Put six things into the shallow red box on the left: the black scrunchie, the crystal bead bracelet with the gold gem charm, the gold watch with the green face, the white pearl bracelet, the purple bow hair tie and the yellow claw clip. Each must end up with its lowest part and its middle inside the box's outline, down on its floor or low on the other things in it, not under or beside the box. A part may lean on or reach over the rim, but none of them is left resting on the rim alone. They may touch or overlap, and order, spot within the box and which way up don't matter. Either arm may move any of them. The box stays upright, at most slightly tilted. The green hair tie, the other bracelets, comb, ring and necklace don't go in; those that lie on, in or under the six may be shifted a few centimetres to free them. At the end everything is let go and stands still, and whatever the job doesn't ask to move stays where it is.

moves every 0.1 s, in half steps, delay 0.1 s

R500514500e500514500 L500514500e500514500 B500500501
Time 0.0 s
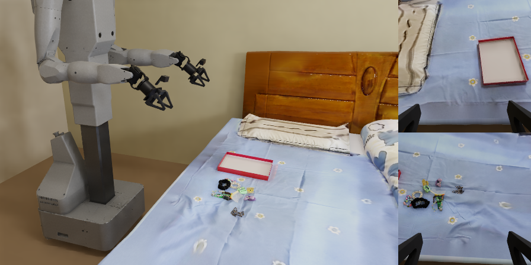C520 R467610621572562469472486405089e325579675 L511611759576563483467515407089e365579800 E500560

R496530495e498528501 L495530497e499528503
R497542497e498540501 L496542499e497540503
R497546497e498544501 L496546501e499544503
R499544498e500544500 L497546499e498544501
R499544496e500544500 L497546499e498544501
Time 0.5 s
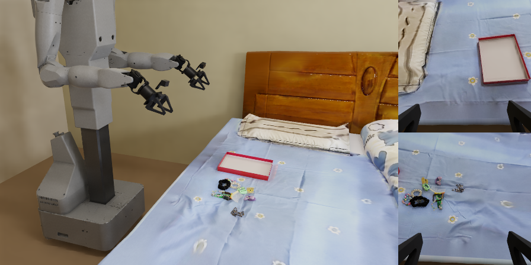C520 R467616621572562469472486405089e325584675 L511617760576563483467515407089e365584800 E500560

R499544496e500544500 L497546497e498544501
R499546498e498544501 L496546499e499544503
R499544498e498546501 L496548499e497544503
R497544499e498546501 L496546499e499546503
R497546499e498546501 L497546499e498544501
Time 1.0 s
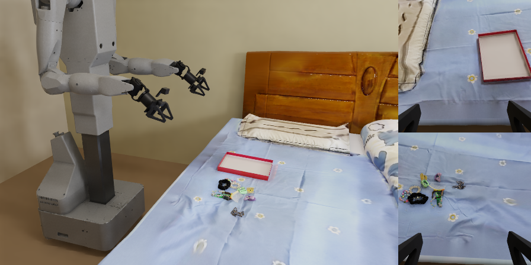C520 R467625621572562469472486405089e325593675 L511626760576563483467515407089e365593800 E500560

R499546498e500544500 L497546499e498544501
R499544498e500544500 L497544499e499544503
R499544498e500544500 L496546499e499544503
R499544496e500544500 L496546499e499544503
R499544496e498544501 L496546499e498544501
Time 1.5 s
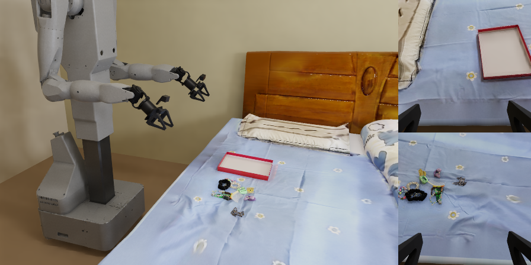C520 R467634621572562469472486405089e325602675 L511635760576563483467515407089e365602800 E500560

R497546499e498544501 L497546499e498544501
R497546499e498546501 L497546499e498546501
R497546499e500546500 L497546499e499546503
R499544498e500544500 L497546499e499544503
R499544498e500544500 L497544499e499544503
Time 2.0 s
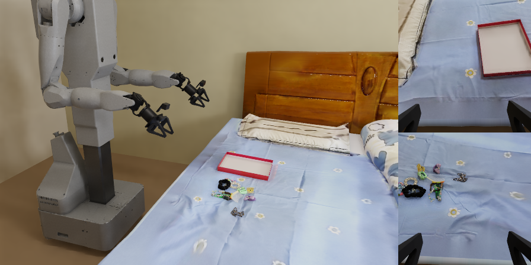C520 R467643621572562469472486405089e325610675 L511644760576563483467515407089e365611800 E500560

R499544498e500544500 L496546499e496544501
R499544498e500544500 L495546497e498544501
R499532496e500532500 L495534497e498532501
R499522498e500520500 L497522499e499520503
R500512500e500512500 L497512499e499512503
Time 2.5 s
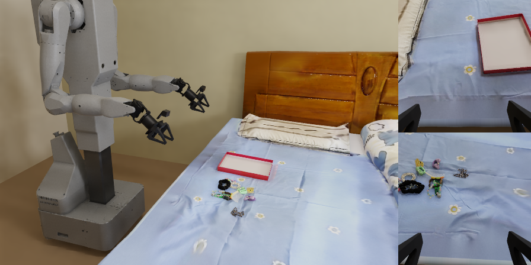C520 R467650621572562469472486405089e325618675 L511651760576563483467515407089e365618800 E500560

R500508500e500512500 L496510499e499512503
R500508500e500514500 L496510501e499512503
R499510498e500512500 L497510499e499512503
R499508498e498510501 L497508499e498510501
R498508501e498510501 L497508499e498510501
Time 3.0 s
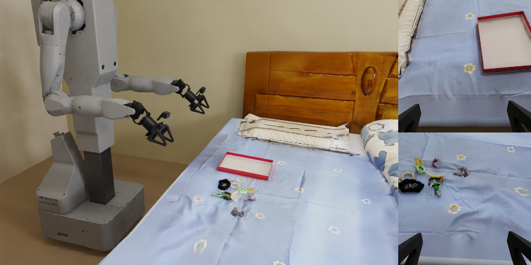C520 R467652621572562469472486405089e325619675 L511653760576563483467515407089e365620800 E500560

R498508501e498512501 L497508497e499512503
R499508498e500514500 L497510497e499514503
R499510498e500514500 L496512499e499514503
R500508500e500510500 L496510499e498510501
R500508500e500510500 L498508501e498510501
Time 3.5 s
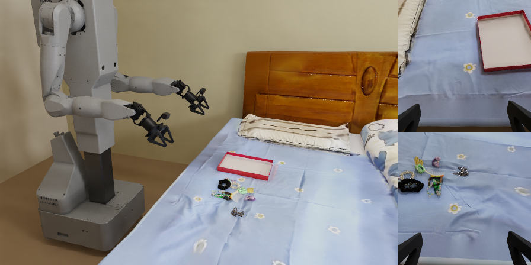C520 R467653621572562469472486405089e325621675 L511655760576563483467515407089e365621800 E500560

R499508498e500512500 L497508499e499512503
R500506500e500512500 L497508497e499512503
R500506500e500510500 L496508499e499510503
Re500504500 L497502499e498504501
Re500502500 Le498502501
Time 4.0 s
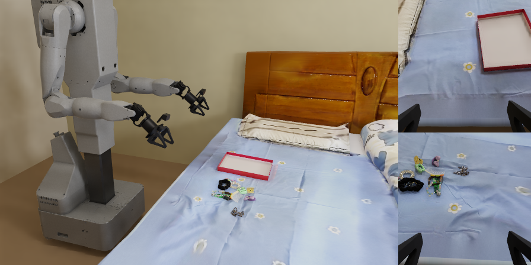C520 R467654621572562469472486405089e325622675 L511656760576563483467515407089e365622800 E500560

Re500502500 Le499502503
L497502499
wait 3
B505501502
B510502503
B515503504
B518504505
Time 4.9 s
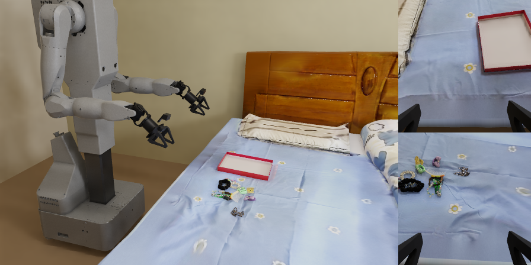C520 R468654621573562469472486405089e326622675 L512655760576563483467515407089e366622800 E500560

B519505505
B519505505
B519505504
B520505504
B520505504
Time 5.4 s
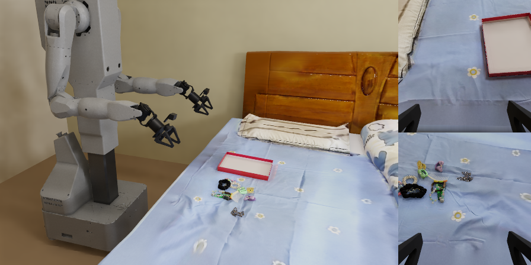C520 R475654622573562470473486405089e333622674 L517655761576563484468515406089e371622799 E500560

B520505505
B520505505
B519505505
B519505505
B519505505
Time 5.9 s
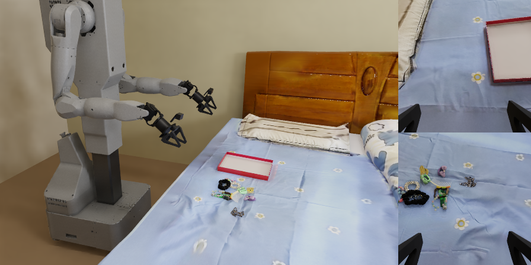C520 R483654623573562471474486404089e340622673 L523655763576563485469515406089e377622799 E500560

B519505504
B520505504
B520505505
B520505505
B520505505
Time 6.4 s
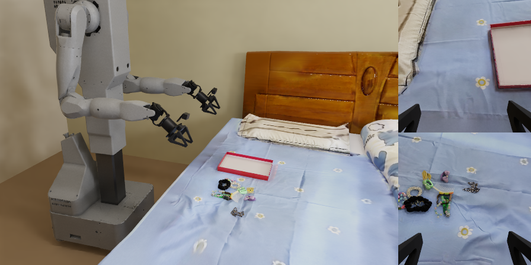C520 R490654624574562472475486404089e347622673 L529655764577563486470515406089e382622799 E500560

B519505505
B519505504
B519505504
B519505504
B520505505
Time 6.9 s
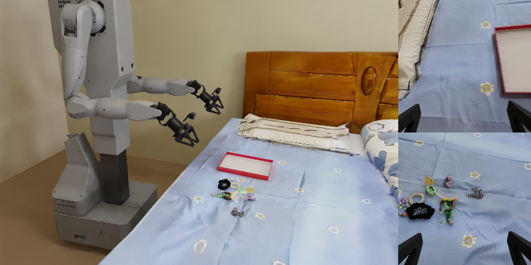C520 R498654625574562473476486404089e354622672 L535655766577563487472515405089e387622798 E500560

B520505505
B520505505
B520505505
B519505504
B519505504
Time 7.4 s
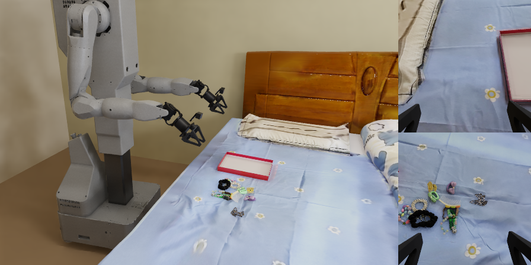C520 R505654626574562474478486404089e361622672 L541655768577563488473515405089e393622798 E500560

B519505505
B519505505
B520505505
B520505505
B520505504
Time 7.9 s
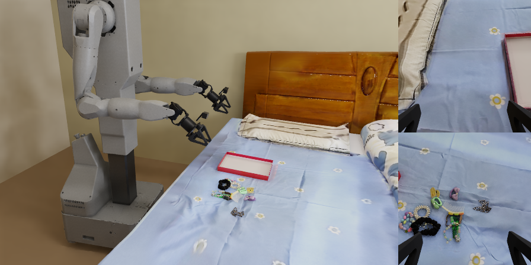C520 R513654628575562475479486403089e367622671 L546655769577563489474515405089e398622798 E500560

B520505504
B520505504
B519505505
B519505505
B519505505
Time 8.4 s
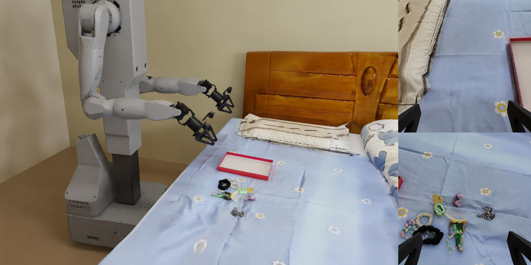C520 R520654629575562475480486403089e374622671 L552655771577563490475515404089e404622798 E500560

B519505505
B520505505
B520505505
B520505504
B520505504
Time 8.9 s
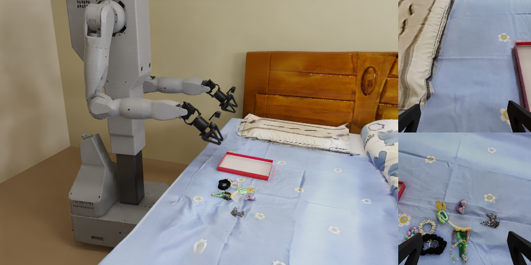C520 R528654631575562476481486403089e381622671 L558655773577563491476515404089e409622799 E500560

B520505504
B519505505
B519505505
B519505505
B520505505
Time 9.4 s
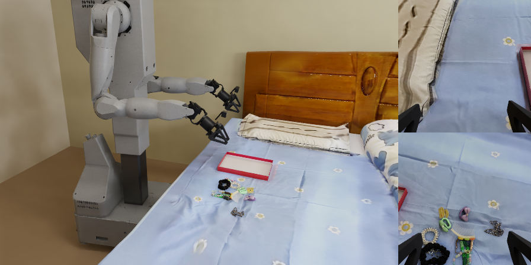C520 R535654632575562477482486403089e388622670 L563655775577563492477515404089e414622799 E500560

B520505504
B520505505
B520505505
B520505504
B519505504
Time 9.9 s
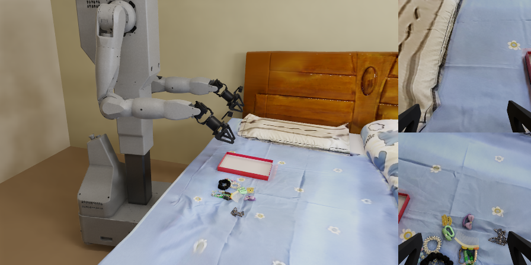C520 R542654634576562478484486402089e395622670 L569655777577563493479515403089e420622799 E500560

B519505504
B519505505
B520505505
B520505505
B520505505
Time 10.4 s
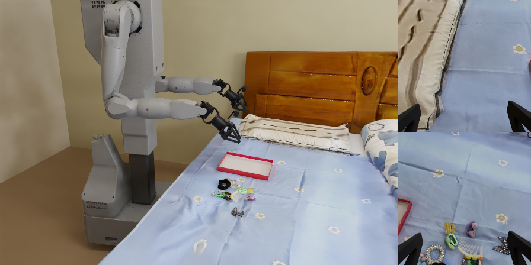C520 R550654636576562479485486402089e402622670 L575655779578563493480515403089e425622799 E500560

B520505505
B520505505
B519505504
B519505504
B519505505
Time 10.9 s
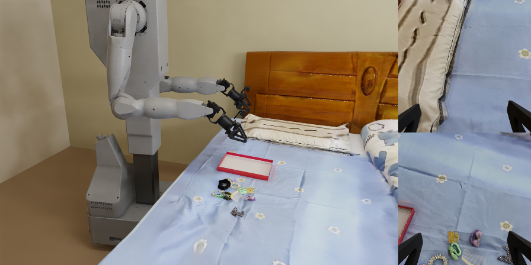C520 R557654638576562480486486402089e409622671 L580655782578563494481515403089e430622800 E500560

B520505505
B520505505
B520505505
B520505504
B520504504
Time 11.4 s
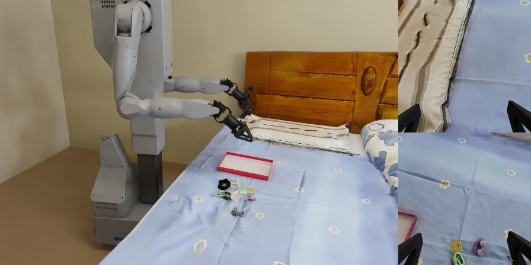C520 R564654640577562481487486402089e416622671 L586655784578563495482515403089e436622800 E500560

B520504504
B519505505
B519505505
B519505505
B520505505
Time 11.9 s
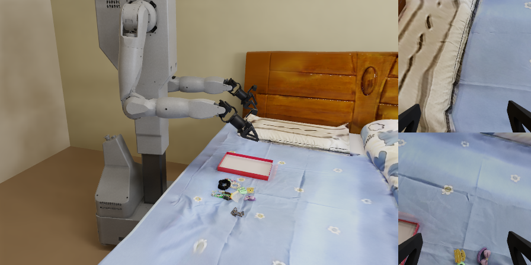C520 R572654642577562482488486402089e423622671 L592655786578563496483515403089e441622801 E500560

B520505505
B520505504
B520505504
B520505505
B520505505
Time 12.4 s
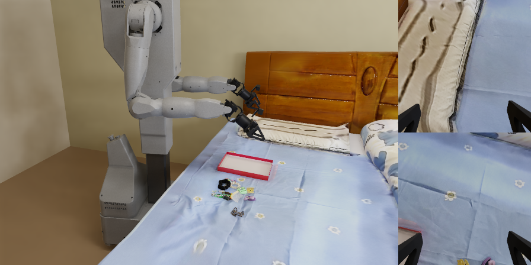C520 R579654644577562483489486402089e430622672 L597655789578563497484515402089e447622801 E500560

B520505505
B519505505
B514503503
B510502501
B505502501
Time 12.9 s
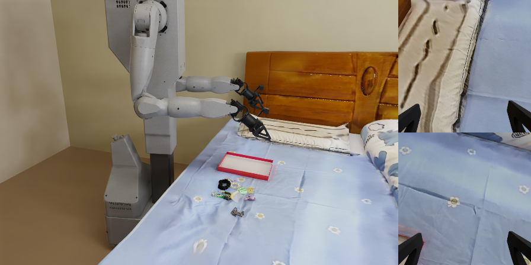C520 R586654646577562484491486401089e436622672 L602655791578563498485515402089e451622802 E500560

hold
hold
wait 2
R489520491502504504500
R478538482505508509500
R460568468510514515491
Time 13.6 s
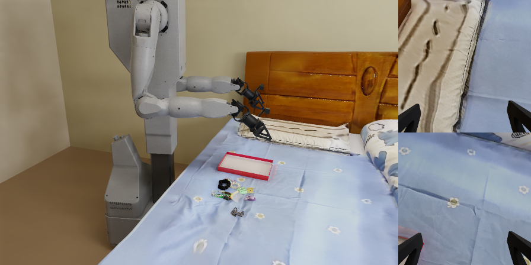C520 R586654645576562483489486402089e437622672 L603655791578563498486515402089e452622802 E500560

R446594466513516521491
R435606465515518524488
R437604465515518524493
R441600463515520522490
R441600463515520522494
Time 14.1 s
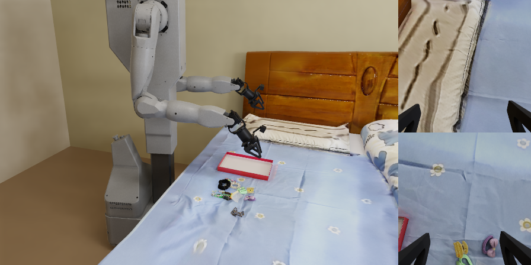C520 R573675634561576480476493403072e436622676 L603655791578563498486515402089e452622802 E500560

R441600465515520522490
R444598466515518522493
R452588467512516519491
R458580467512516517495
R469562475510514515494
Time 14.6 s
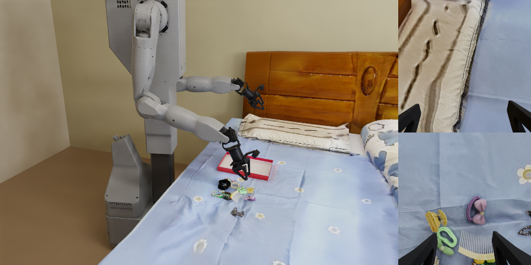C520 R558700624542589481462499408056e439622677 L603655791578563498486515402089e452622802 E500560

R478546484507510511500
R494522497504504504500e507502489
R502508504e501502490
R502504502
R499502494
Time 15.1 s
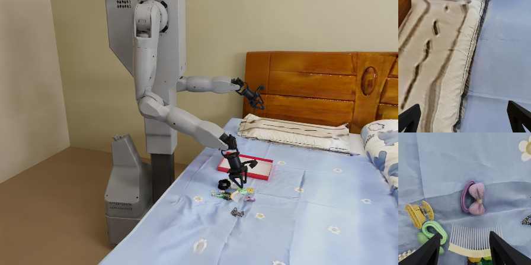C520 R554707622536592484457501410052e442622676 L603655791578563498486515402089e452622802 E500560

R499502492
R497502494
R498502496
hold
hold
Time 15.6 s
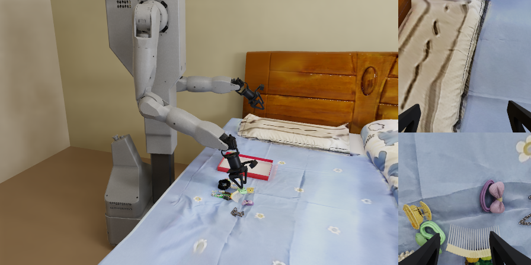C520 R554707621535592483456500410052e443622675 L603655791578563498486515402089e452622802 E500560

R501512474498506500500
R502522447498512502500
R507530439500512502500
R519528443500510498500
R524536465500506498500
R522544485
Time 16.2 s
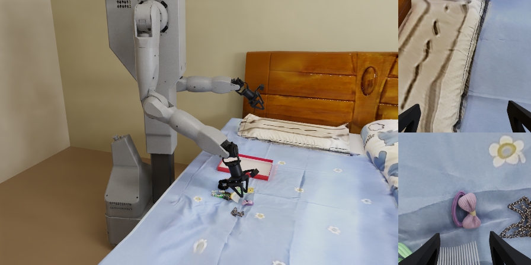C520 R554714609533592479449499414052e449621672 L603655791578563498486515402089e452622802 E500560

R520540496
R518534498
R516522496
R514516496
R510512499500500498495
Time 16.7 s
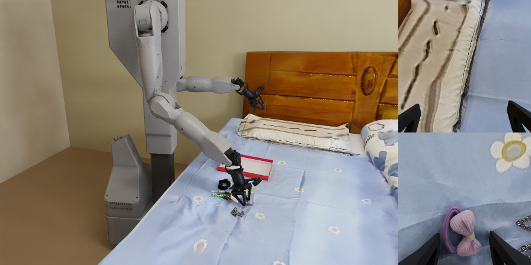C520 R556722607532592479448499415052e458619668 L603655791578563498486515402089e452622802 E500560

R510510501502498500495
R508508501502498500495
R506508501500500498495
R504508502498500498495
R502506500496500498495
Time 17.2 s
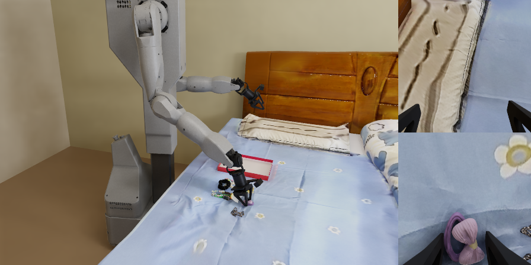C520 R558723607532593481448501414042e460619667 L603655791578563498486515402089e452622802 E500560

R500506500496500498495
R500506498496500498495
R500506498498500500495
R498504502500500500495
R496506502500500500495e493502493
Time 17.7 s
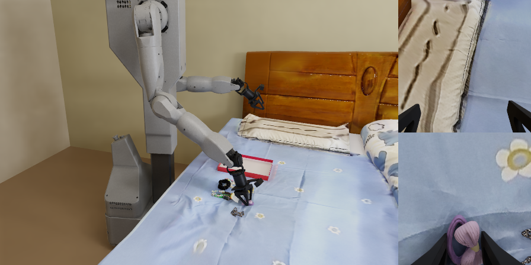C520 R559723607534592480449500414033e460619667 L603655791578563498486515402089e452622802 E500560

R498504500500500500495e493502491
R502500502502500500495
R500502500500500500495
R502500502500500500495
R500500502500500500508
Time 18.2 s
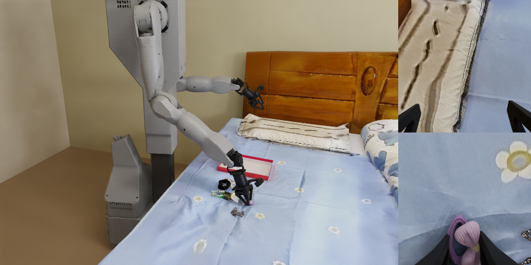C520 R559723607533592479449499414030e460619666 L603655791578563498486515402089e452622802 E500560

R500502502
hold
R498490500
R498478500
R500444500
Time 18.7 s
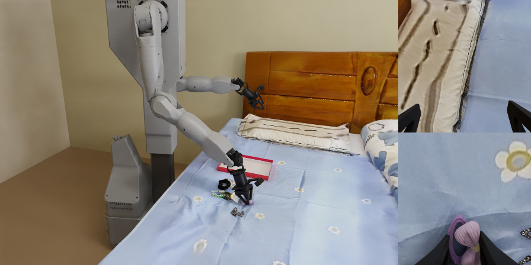C520 R559721607533592479449499414030e458619666 L603655791578563498486515402089e452622802 E500560

R500416502
R502420502
R501442506
R497476506
R497498506e489502495
